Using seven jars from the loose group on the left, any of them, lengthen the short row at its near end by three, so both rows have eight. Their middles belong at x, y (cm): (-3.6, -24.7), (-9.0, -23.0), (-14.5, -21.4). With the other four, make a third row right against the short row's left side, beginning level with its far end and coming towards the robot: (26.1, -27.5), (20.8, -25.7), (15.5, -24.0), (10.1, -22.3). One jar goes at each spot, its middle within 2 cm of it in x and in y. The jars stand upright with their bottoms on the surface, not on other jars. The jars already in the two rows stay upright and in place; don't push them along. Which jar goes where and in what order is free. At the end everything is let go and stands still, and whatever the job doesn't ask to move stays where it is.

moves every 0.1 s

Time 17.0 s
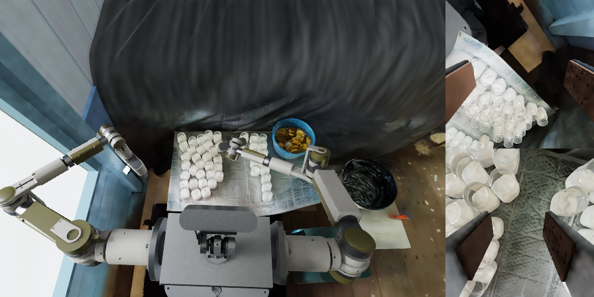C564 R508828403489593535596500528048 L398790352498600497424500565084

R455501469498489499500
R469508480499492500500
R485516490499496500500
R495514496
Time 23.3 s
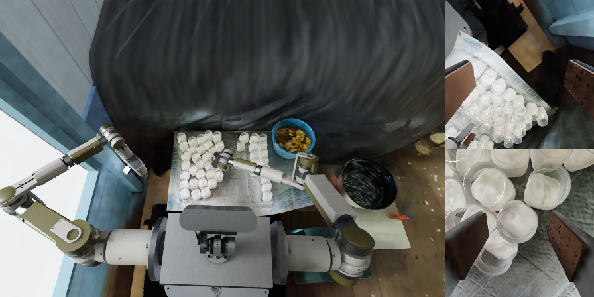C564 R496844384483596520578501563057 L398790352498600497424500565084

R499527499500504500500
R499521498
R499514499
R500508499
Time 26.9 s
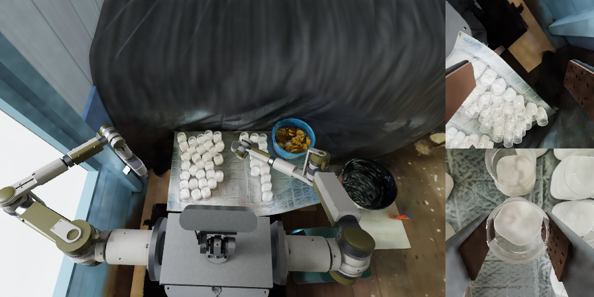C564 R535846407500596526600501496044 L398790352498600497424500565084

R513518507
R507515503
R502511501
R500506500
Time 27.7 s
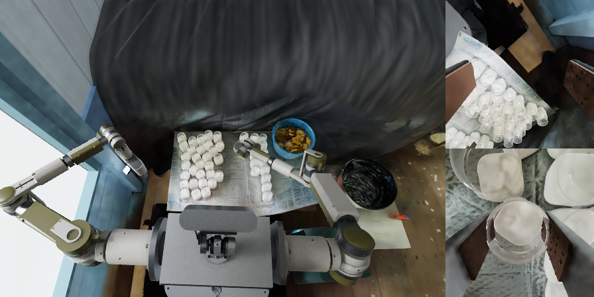C564 R538852408501596527600501496044 L398790352498600497424500565084

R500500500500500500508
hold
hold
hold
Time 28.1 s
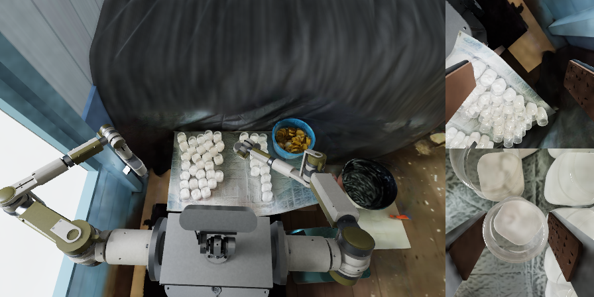C564 R538852408501596526600501496054 L398790352498600497424500565084

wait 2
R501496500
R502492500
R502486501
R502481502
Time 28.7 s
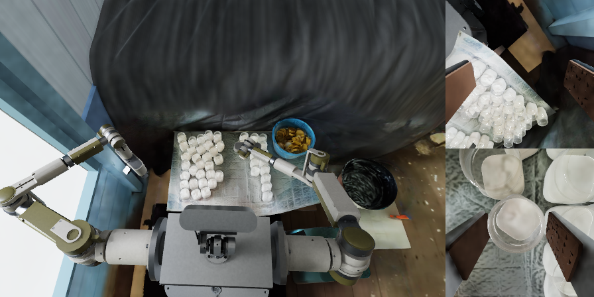C564 R538849407500597526600501496054 L398790352498600497424500565084

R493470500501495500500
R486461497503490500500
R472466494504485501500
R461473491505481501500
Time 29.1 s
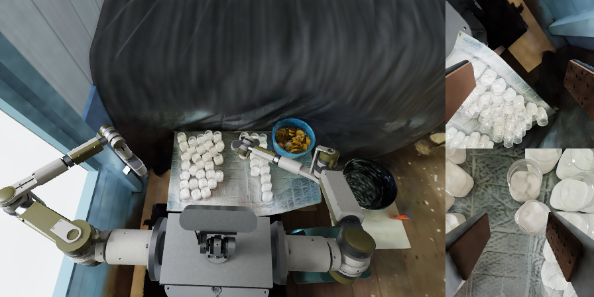C564 R532836406496596529600501510054 L398790352498600497424500565084

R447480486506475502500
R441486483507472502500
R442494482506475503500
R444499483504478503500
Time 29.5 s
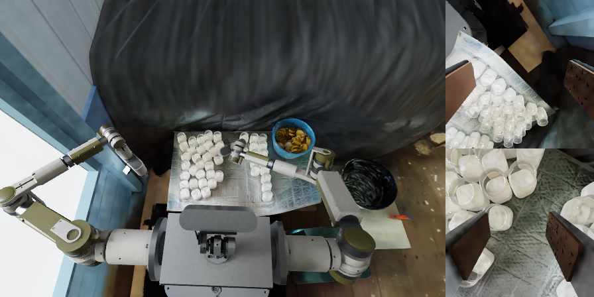C564 R505829400479592534586501551054 L398790352498600497424500565084

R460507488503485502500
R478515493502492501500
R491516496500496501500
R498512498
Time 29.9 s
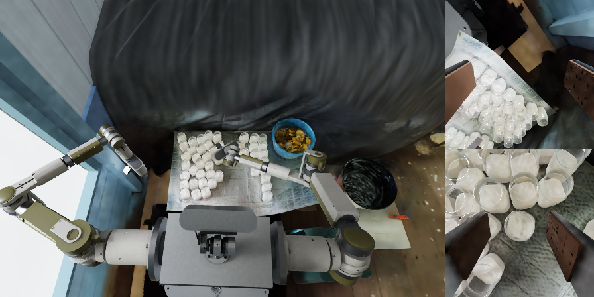C564 R496834398473590533579501561054 L398790352498600497424500565084

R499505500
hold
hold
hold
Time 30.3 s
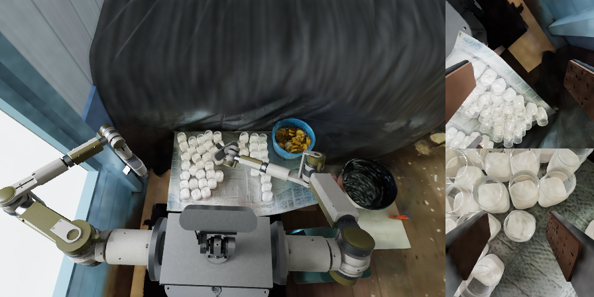C564 R496835398473590533579501561054 L398790352498600497424500565084

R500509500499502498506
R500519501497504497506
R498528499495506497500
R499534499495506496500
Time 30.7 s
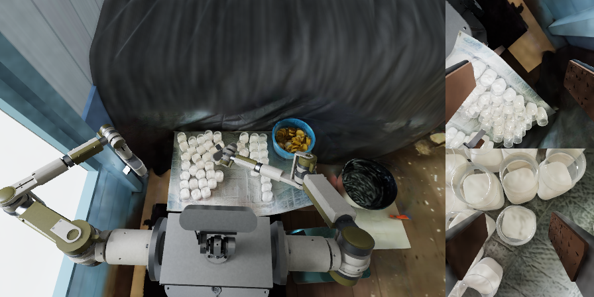C564 R497844399480593530583500555059 L398790352498600497424500565084

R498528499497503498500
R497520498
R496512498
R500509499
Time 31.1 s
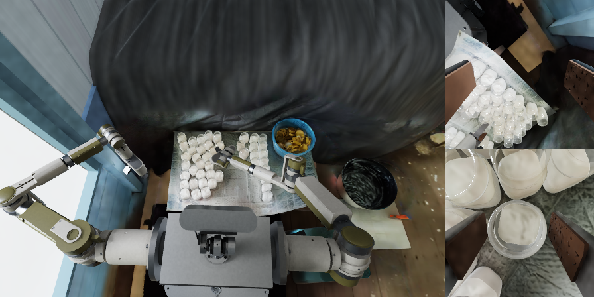C564 R496852398481594529584501554059 L398790352498600497424500565084

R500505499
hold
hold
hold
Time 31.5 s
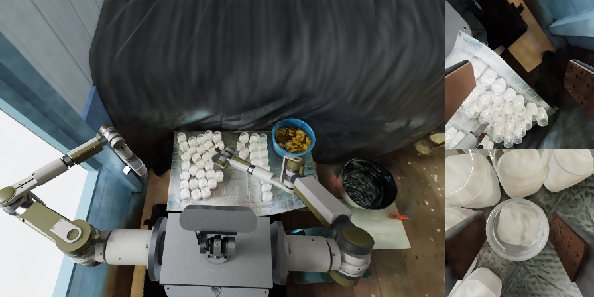C564 R496853398481594529584501554059 L398790352498600497424500565084

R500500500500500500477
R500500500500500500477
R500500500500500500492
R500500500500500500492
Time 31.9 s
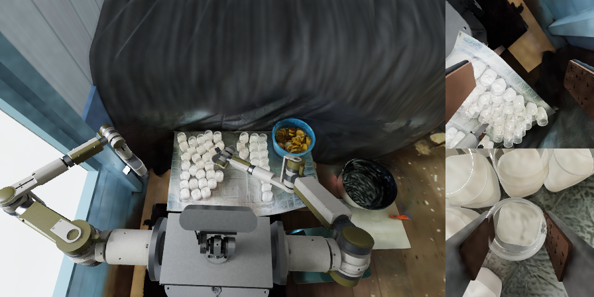C564 R496853398481594529584501554045 L398790352498600497424500565084

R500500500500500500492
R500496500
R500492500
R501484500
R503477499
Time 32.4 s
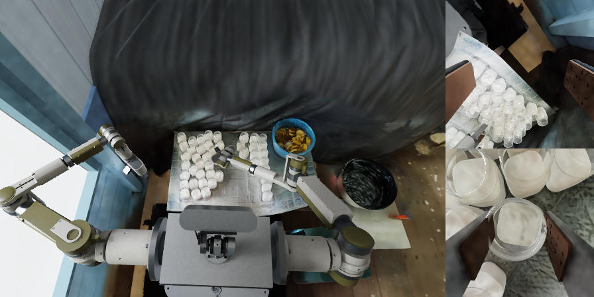C564 R496848397480594528584502554045 L398790352498600497424500565084

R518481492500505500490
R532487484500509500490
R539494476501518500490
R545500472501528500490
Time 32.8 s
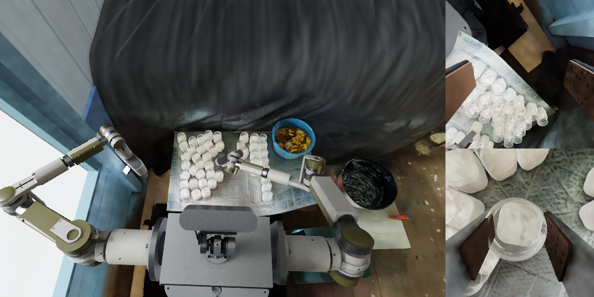C564 R509843389487594533594501534045 L398790352498600497424500565084

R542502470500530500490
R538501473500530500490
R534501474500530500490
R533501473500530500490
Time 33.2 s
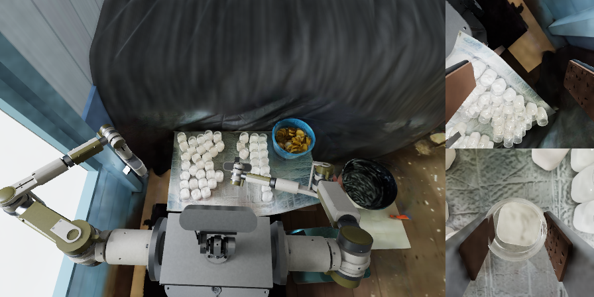C564 R525843377504594535599501487045 L398790352498600497424500565084

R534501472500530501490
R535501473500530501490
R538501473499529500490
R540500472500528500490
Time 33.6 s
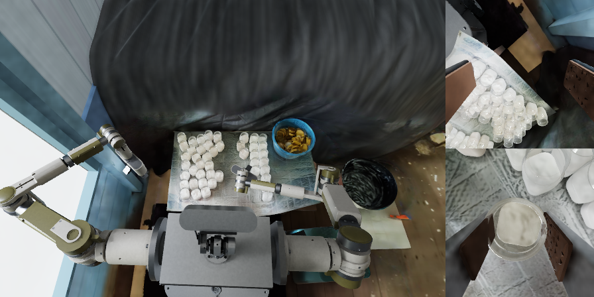C564 R540843365518594529583501444045 L398790352498600497424500565084

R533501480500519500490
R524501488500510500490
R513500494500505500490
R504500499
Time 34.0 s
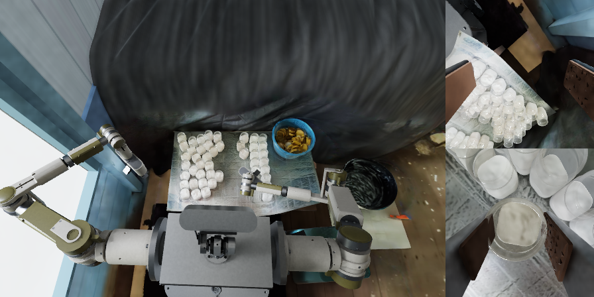C564 R549844360523594526574501433045 L398790352498600497424500565084

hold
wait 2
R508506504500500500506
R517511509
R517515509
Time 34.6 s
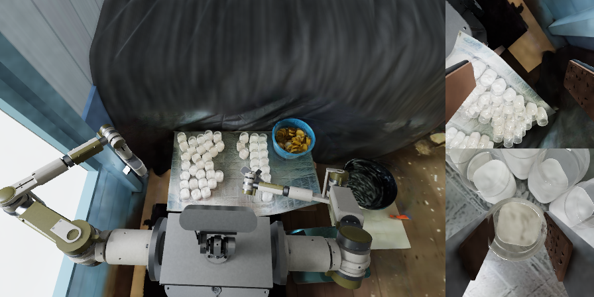C564 R553847362522594526574501433045 L398790352498600497424500565084

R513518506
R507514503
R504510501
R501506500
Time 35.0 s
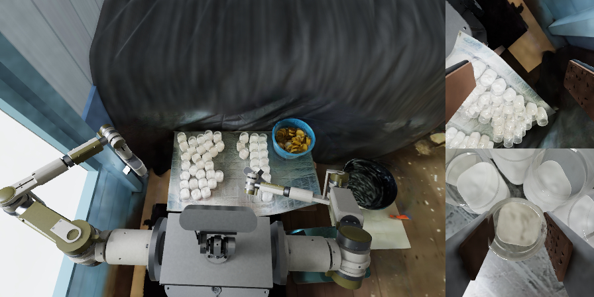C564 R556852363523594526574501432045 L398790352498600497424500565084

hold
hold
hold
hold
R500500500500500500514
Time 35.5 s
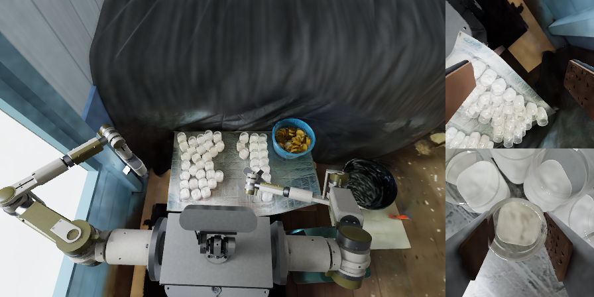C564 R556852363523594526574501433045 L398790352498600497424500565084

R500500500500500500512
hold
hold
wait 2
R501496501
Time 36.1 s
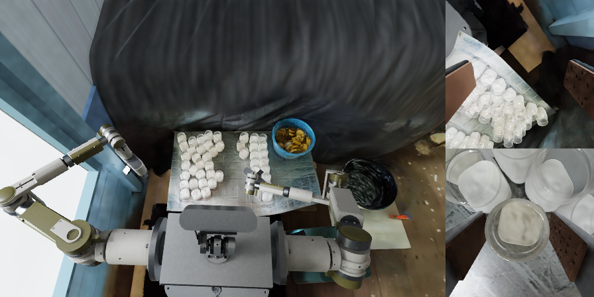C564 R555852363522594526574501433057 L398790352498600497424500565084

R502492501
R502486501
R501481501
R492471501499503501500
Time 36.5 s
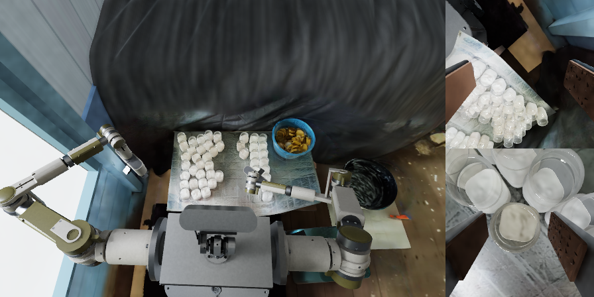C564 R556846363523594525573500432057 L398790352498600497424500565084

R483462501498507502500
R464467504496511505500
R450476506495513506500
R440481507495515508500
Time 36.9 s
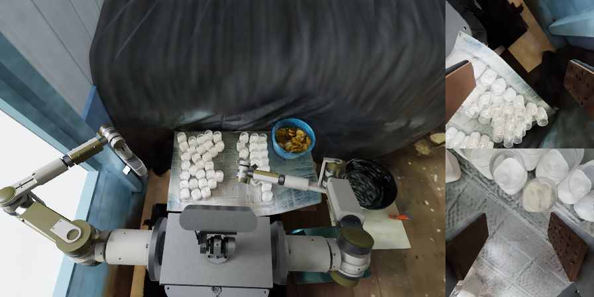C564 R540834364519597515560500420057 L398790352498600497424500565084

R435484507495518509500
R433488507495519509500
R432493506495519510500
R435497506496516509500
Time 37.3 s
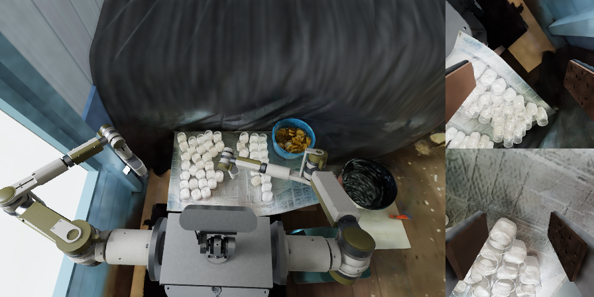C564 R512830367508600503535500406057 L398790352498600497424500565084

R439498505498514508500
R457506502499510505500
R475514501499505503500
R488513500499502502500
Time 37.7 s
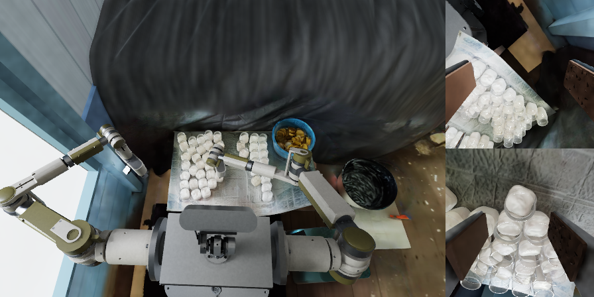C564 R497833369501600501522501402057 L398790352498600497424500565084

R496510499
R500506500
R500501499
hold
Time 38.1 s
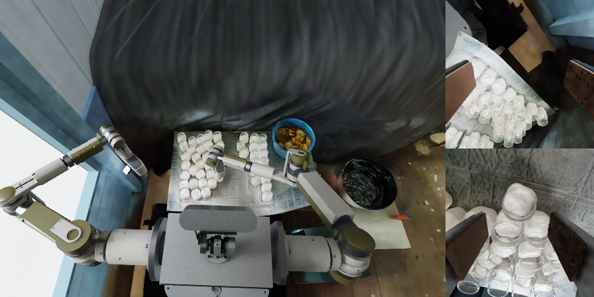C564 R496835369500600500522500402057 L398790352498600497424500565084

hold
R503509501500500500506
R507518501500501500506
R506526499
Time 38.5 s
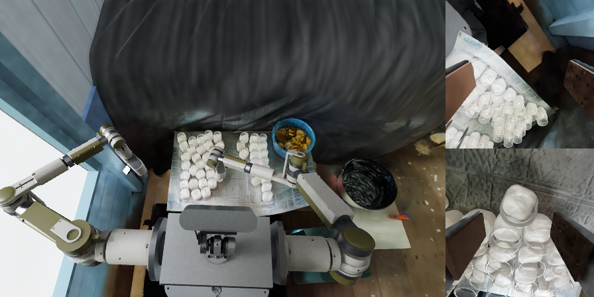C564 R497839369500600501521501402062 L398790352498600497424500565084

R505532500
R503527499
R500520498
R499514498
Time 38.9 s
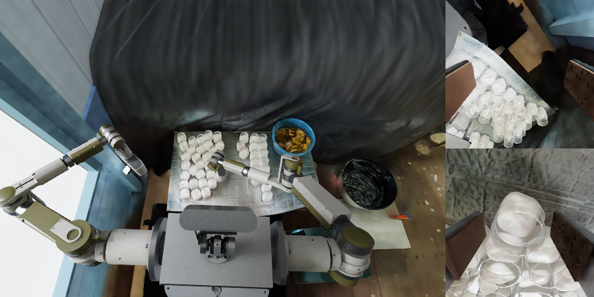C564 R499850370500600501521501402063 L398790352498600497424500565084

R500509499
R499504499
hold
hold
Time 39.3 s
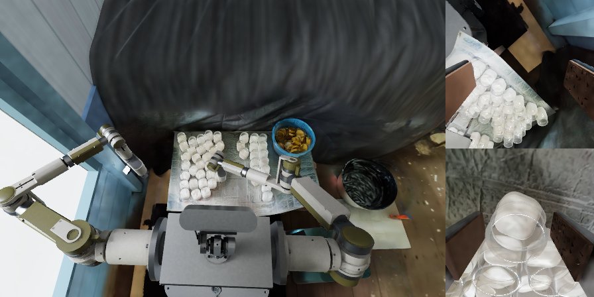C564 R498853369500600500521500402063 L398790352498600497424500565084

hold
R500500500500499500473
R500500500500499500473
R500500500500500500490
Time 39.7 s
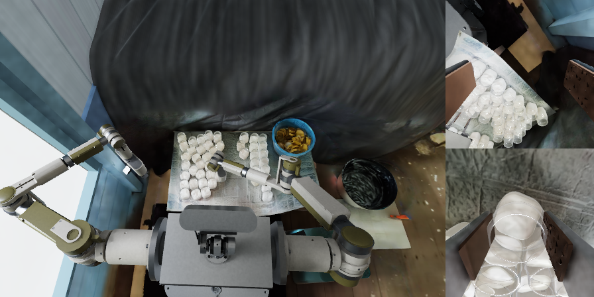C564 R498853369500600500521500402045 L398790352498600497424500565084

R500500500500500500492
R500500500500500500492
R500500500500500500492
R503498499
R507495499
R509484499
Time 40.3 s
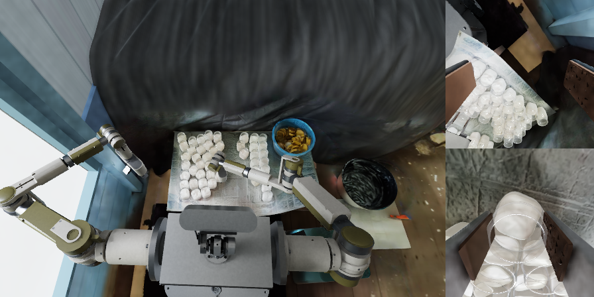C564 R499851368500600500522500402045 L398790352498600497424500565084

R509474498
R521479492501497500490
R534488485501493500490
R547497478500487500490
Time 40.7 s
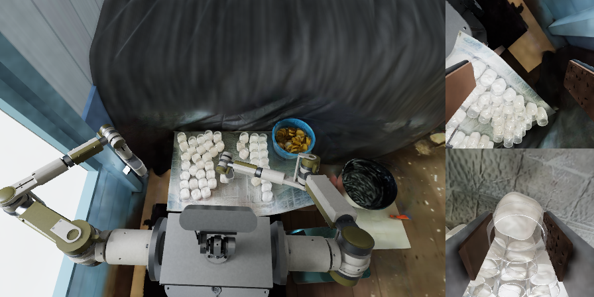C564 R509843363500600501530501405045 L398790352498600497424500565084

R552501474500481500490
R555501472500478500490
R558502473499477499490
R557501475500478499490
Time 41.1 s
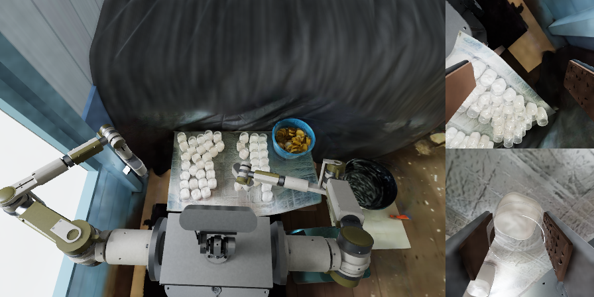C564 R529843352499600501557501418045 L398790352498600497424500565084

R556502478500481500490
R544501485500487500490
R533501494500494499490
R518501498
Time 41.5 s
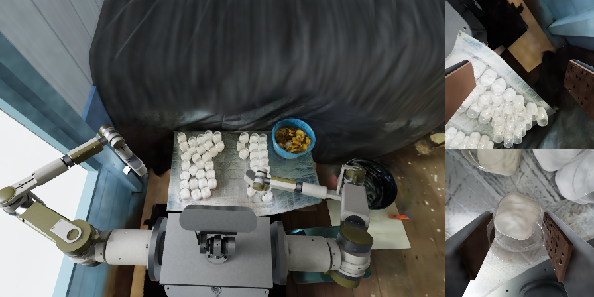C564 R548843345500600501573501432045 L398790352498600497424500565084

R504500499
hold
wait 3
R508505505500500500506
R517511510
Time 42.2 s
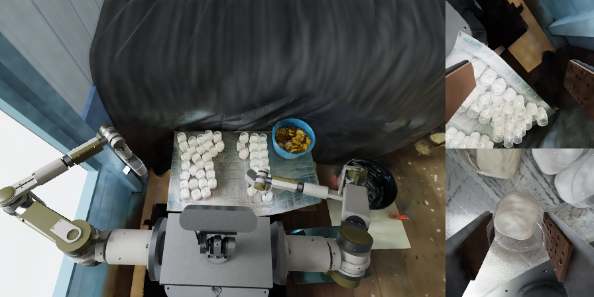C564 R550845346499600501574501432045 L398790352498600497424500565084

R518516510
R513518507
R507515503
R503511501
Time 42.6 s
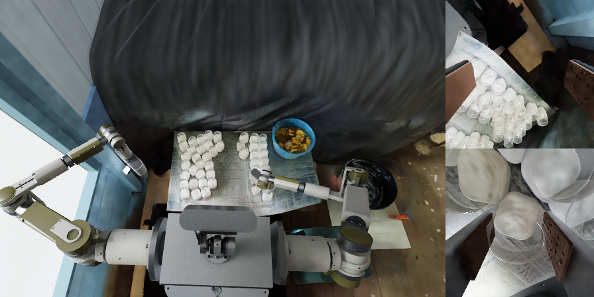C564 R555851348500600501573501432045 L398790352498600497424500565084

R501505500
hold
hold
hold
R500500500500500500514
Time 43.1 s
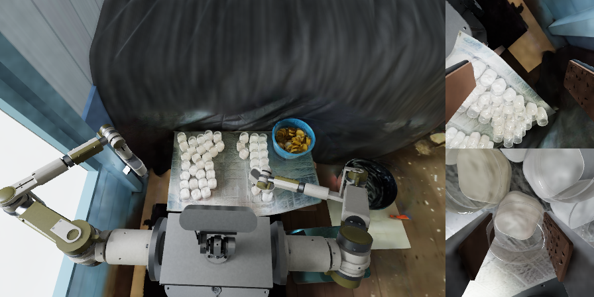C564 R555852348500600501573501432049 L398790352498600497424500565084

R500500500500500500508
hold
hold
hold
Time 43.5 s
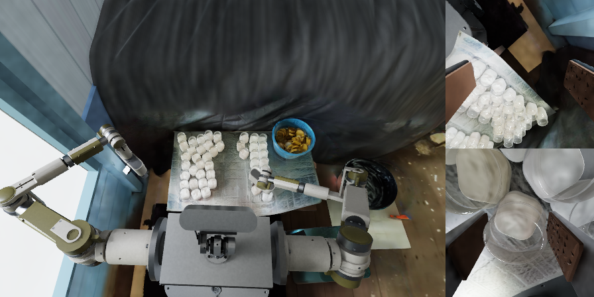C564 R555852348500600501573501432054 L398790352498600497424500565084

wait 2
R501497500
R502493501
R502485501
R501480501
R496471509501497499500
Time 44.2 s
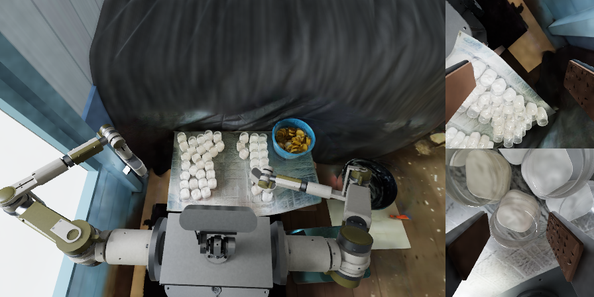C564 R556845348500600501574500433054 L398790352498600497424500565084

R492462516503494498500
R485468536506490497500
R481481552507487496500
R477484560509485495500
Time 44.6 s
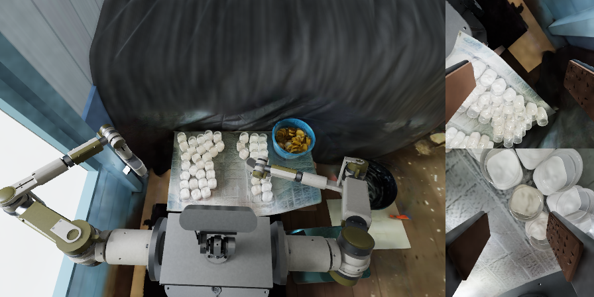C564 R551835362504600507583501444054 L398790352498600497424500565084

R476485561510483495500
R476490561510482496500
R477493562511482496500
R476496561511482497500
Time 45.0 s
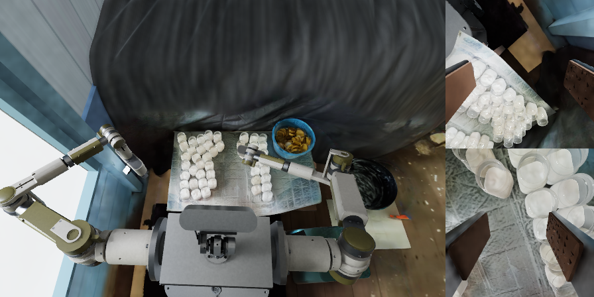C564 R542830392507596527596501472054 L398790352498600497424500565084

R476498562511483497500
R478499559509486498500
R478499555508488499500
R485506539505492500500
